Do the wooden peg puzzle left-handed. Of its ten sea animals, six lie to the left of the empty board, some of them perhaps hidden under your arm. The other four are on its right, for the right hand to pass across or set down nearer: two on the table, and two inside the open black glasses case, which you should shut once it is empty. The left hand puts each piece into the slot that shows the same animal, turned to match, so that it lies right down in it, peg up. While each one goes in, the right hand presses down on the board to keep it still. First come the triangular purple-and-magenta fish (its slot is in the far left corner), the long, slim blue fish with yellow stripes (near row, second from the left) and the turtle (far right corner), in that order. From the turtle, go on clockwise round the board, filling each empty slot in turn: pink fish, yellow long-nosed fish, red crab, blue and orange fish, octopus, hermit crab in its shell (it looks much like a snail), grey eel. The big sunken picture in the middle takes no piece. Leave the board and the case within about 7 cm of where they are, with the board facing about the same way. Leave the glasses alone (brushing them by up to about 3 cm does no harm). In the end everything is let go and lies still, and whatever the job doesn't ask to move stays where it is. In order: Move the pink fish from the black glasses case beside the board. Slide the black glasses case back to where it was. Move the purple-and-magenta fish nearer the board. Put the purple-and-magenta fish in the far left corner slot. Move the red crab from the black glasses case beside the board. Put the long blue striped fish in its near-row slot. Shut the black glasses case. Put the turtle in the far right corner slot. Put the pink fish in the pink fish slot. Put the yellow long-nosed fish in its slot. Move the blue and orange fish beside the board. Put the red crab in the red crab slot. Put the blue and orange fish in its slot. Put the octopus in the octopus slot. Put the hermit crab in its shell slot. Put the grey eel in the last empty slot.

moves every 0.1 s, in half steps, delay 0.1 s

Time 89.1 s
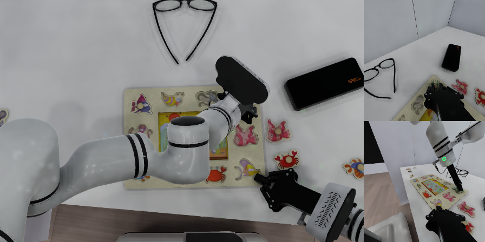C577 R530706270429556543552500585000e587625193 L527703311536582543572505431024e451612262

R506510494 L498500501500502500491
R506510494 L499502498500500500494
R507510496
R507510496
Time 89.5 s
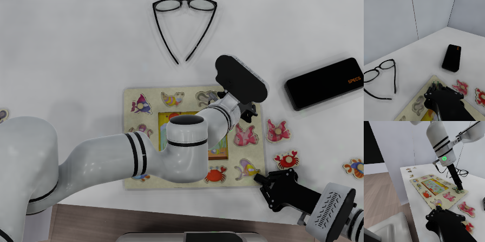C577 R530706270429556543552500585000e587625193 L526703312536582544572505430016e450611262

R506510494
R506510494
R507510496
R507510496
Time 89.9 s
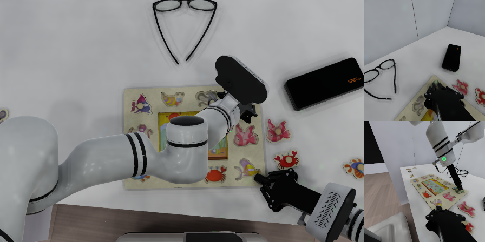C577 R530706270429556543552500585000e587625193 L527703311537582544571505430016e450611262

R506510494 L501502506503502489500
R506510494 L503504510504502479500
R507510496 L492510507502500487500
R507510496 L494512501
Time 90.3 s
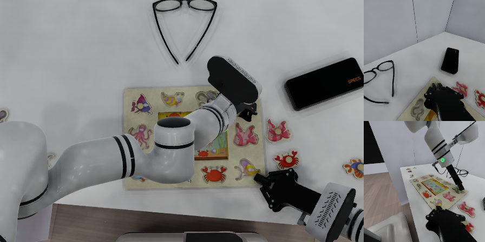C577 R530706270429556543552500585000e587625193 L527704313545578545571500429016e446613261

R506510494 L497506499499500498485
R506510494 L496504498499500498485e500494504
R507510496 L497502499500500500489e501494506
R507510496 L497504499499500503489
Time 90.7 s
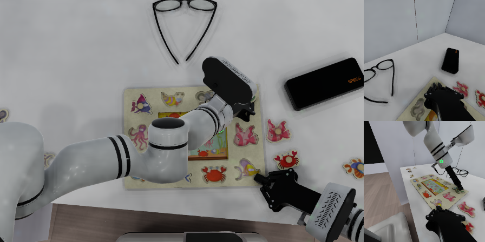C577 R530706270429556543552500585000e587625193 L527704313546577545571499429012e446613261

R506510494 L497504499498498501489
R506510494 L497502499
R507510496 L497502499
R507510496 L497502499
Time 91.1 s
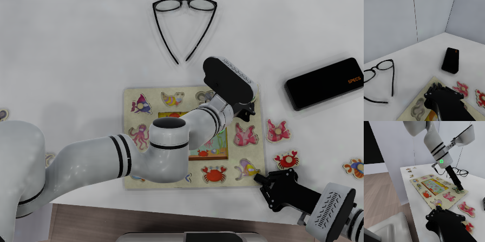C577 R530706270429556543552500585000e587625193 L527704313545577544571499429012e446613261

R506510494
R506510494
R507510496
R507510496
R506510494
R506510494 L498498497
R507510496 L497494495501496502490
R507510496 L497492495
R506510494 L504490495502498499490
R506510494 L505492497
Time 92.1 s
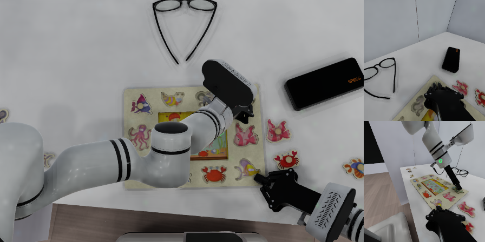C577 R530706270429556543552500585000e587625193 L526704311543578546573500431012e445613261

R507510496 L504494500e502490508
R507510496 L505496501e503490510
R506510494 L508492505
R506510494 L505494501
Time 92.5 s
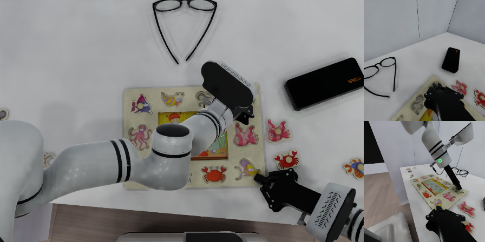C577 R530706270429556543552500585000e587625193 L526703311543578546574499432012e445613262

R507510496 L504494502
R507510496 L504496502
R506510494 L504498502
R506510494
